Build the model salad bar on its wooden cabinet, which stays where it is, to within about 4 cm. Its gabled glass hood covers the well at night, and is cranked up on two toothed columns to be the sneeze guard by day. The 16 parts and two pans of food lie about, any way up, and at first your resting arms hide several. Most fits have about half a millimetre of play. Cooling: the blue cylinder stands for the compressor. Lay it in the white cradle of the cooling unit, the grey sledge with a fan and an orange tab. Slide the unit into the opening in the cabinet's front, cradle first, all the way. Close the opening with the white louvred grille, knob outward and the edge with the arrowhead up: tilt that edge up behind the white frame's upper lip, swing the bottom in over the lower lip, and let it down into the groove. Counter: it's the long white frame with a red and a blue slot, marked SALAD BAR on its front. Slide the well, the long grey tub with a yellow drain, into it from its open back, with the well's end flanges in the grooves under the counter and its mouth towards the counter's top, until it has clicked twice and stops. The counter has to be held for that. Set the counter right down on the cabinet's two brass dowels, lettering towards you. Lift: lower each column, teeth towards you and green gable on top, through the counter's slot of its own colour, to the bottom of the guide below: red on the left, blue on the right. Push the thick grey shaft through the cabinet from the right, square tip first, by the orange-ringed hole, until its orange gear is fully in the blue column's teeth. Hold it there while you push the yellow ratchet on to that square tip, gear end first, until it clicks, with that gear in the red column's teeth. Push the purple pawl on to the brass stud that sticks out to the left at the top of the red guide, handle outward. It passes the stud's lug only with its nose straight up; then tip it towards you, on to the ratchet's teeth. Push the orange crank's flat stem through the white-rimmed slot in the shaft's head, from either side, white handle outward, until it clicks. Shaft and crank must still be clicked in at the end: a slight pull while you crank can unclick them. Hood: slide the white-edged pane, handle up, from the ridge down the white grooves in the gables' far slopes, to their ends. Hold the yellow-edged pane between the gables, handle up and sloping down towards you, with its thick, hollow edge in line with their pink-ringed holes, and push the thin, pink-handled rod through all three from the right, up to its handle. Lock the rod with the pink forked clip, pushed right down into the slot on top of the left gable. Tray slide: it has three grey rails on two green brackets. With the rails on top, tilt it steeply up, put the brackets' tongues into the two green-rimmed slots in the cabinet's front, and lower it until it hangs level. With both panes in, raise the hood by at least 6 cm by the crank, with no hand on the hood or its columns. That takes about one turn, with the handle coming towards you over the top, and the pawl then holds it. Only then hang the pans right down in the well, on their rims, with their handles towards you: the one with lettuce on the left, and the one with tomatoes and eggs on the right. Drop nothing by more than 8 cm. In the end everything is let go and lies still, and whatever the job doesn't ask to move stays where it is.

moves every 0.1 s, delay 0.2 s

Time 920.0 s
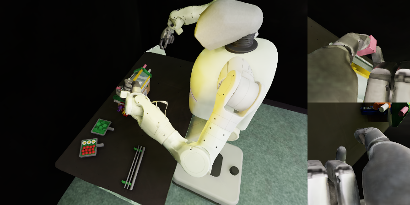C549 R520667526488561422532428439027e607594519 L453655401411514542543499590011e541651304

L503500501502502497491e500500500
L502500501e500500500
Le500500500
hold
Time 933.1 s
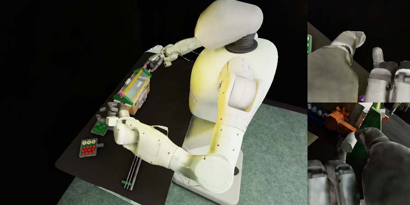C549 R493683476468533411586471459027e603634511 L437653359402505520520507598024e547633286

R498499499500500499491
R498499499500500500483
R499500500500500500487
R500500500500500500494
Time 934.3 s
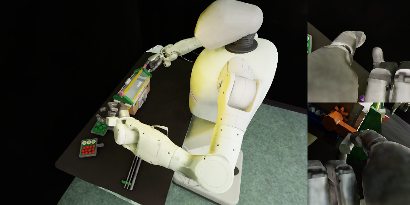C549 R492683475469534411586471459014e603634511 L437653359402505520520507598024e547633286

R512504495
R512507495
R512509495
R512510495
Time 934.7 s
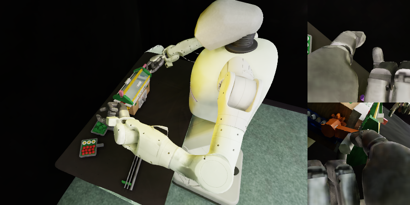C549 R495684474468533411586472458014e606633512 L437653359402505520520507598024e547633286

R510513496
R507514497
R506514497
R503515498
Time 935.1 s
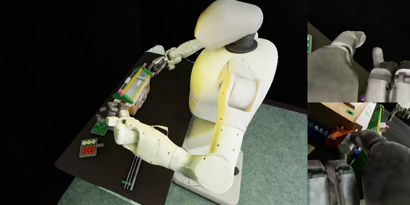C549 R500688472469533411587471459014e608634512 L437653359402505520520507598024e547633286

R501515499
R500514500
R497513501
R495513502
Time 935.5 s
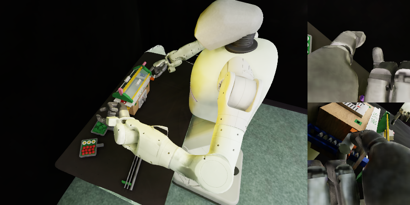C549 R501694471469533411586471459014e607636511 L437653359402505520520507598024e547633286

R495512503
R492511503
R490510504
R490508504
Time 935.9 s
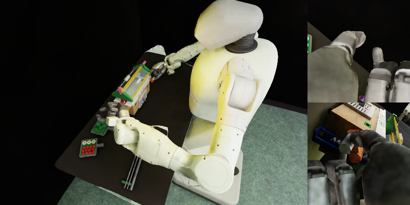C549 R499699472469533411586471459014e604639509 L437653359402505520520507598024e547633286

R489505505
R488503505
R487503505
R487500506
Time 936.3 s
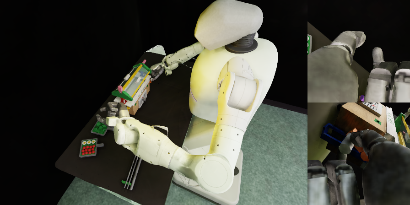C549 R495703474469534411586471459014e599642506 L437653359402505520520507598024e547633286

R487497506
R487495505
R486491506
R485487506
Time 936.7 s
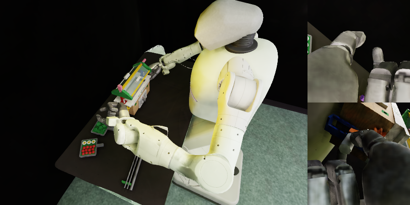C549 R490703476469534411586471459014e595642504 L437653359402505520520507598024e547633286

R487482505
R490480504
R495479501
R499478500
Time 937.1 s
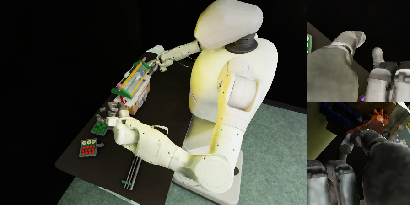C549 R484697478468534411586471458014e592641504 L437653359402505520520507598024e547633286

R504479498
R508482497
R512485495
R515487494
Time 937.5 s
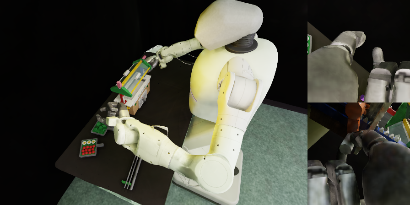C549 R484688478468533411586471458014e594638507 L437653359402505520520507598024e547633286

R510494497
R503500500
hold
hold
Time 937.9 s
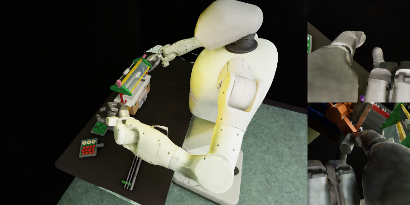C549 R488684476468533411586471459014e599635510 L437653359402505520520507598024e547633286

R501501500500500500516
R501501500500500500516
R500501500500500499510
hold
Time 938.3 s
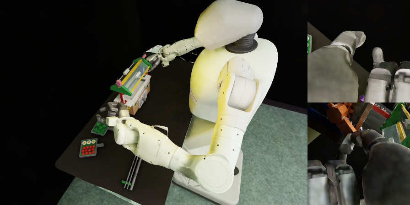C549 R488684476468533411586471458020e599635510 L437653359402505520520507598024e547633286

hold
hold
hold
hold
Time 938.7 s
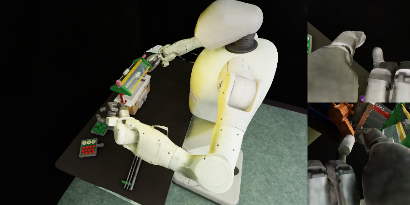C549 R488684476469534411586471458025e600635510 L437653359402505520520507598024e547633286

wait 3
R504496511e504496503
R512490530e510490507
R514489536e512488508
R508494519e506494504
R502498504
hold
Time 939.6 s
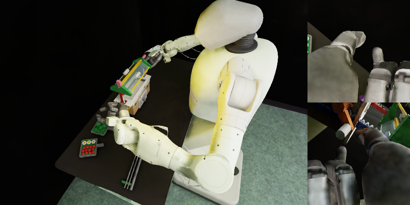C549 R492681486469533411586470459025e603632512 L437653359402505520520507598024e547633286

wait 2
R499498506502500500500e500500500
R499493520507500499500e502498501
R499487538513500496500e504496502
R502482556518502494500e505494503
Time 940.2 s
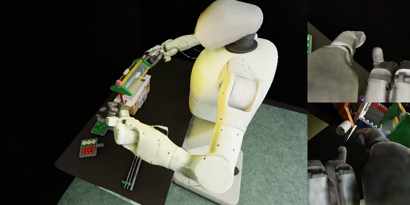C549 R492680489469536412586471458025e603631513 L437653359402505520520507598024e547633286

R507479569521505493500e507493504
R513478576521508491500e508493504
R518479574519510490500e507494503
R519482560515510492500e507495502
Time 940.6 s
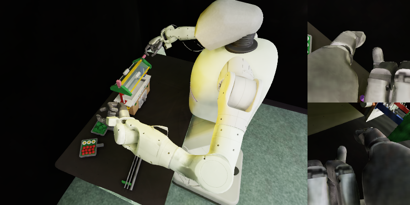C549 R494672514470562427581477447025e605629514 L437653359402505520520507598024e547633286

R513488537509507495500e504497502
R506496514503502498500e501499501
R501499502
hold
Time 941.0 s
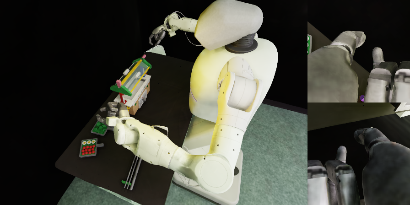C549 R500666535470577444572480434025e608627515 L437653359402505520520507598024e547633286

hold
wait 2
L500500501e500500500
L500502502498501501500e499500501
L500505503496501501500e498500501
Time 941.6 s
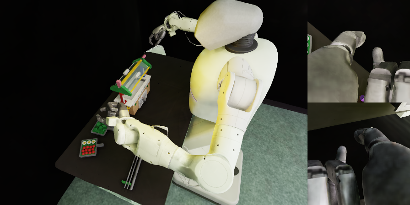C549 R500666536470577444572480434025e608627515 L437653359402505520520507598024e547633286

L501507504494502502500e497499501
L501509505492502503500e496499501
L500511506491503503500e495498502
L500513506489503503500e493498502
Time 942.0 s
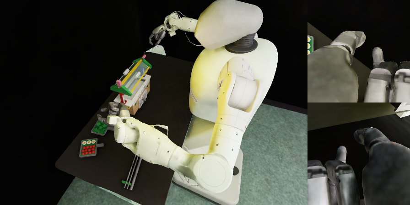C549 R500666536470577444572480434026e608627515 L437655360402504521522515596024e546632287

L500514507487503504500e493497502
L500515507485504505500e492497503
L500515505483505506500e492496503
L500516505482505507500e492495503
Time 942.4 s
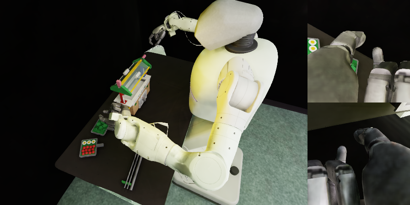C549 R500666536470577444572480434026e608627515 L437661363403503526525533591024e543631288

L499517504481505508500e491495503
L498516502480506509500e491494503
L497515500479506510500e491493503
L497515498478506511500e491493503
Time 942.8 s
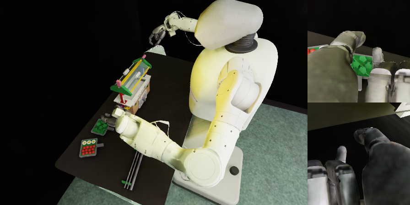C549 R500666536470577444572480434026e608627515 L437669365406501533527560576024e539630289

L496514497477507512500e491492503
L495512495476508513500e491491503
L494509493475508514500e491490502
L494507491474508514500e492489502
